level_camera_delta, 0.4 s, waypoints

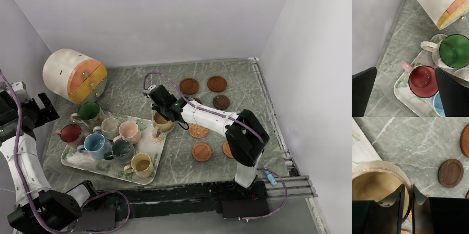R -52 784 484, -27 75 61, 68 -30 67, 9. L -522 651 389, -35 59 73, 90 0 43, 91. Camera 909, -2 87 50, 100 2 0

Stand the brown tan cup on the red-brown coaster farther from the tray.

R538455542508508508491 L500500500500500500501
